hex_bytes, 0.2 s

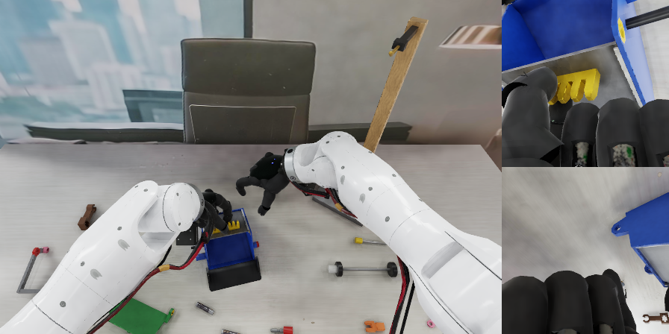R 19 605 464, -24 91 -35, 57 -16 -81, 62, tips -39 -108 199, -27 -188 202, -19 -117 104, -8 -115 99, 5 -116 88. L -50 620 397, 67 71 -19, -29 49 82, 4, tips -7 149 193, -7 156 185, -13 122 113, 1 121 103, 13 122 90. Camera 695, 0 73 69, 100 0 0

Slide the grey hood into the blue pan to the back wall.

7FB7FB80C80080080054A8008008008008008008008008008008008008008008007F88107FC83C838838FFF800800800800800800800800800800800800800800800
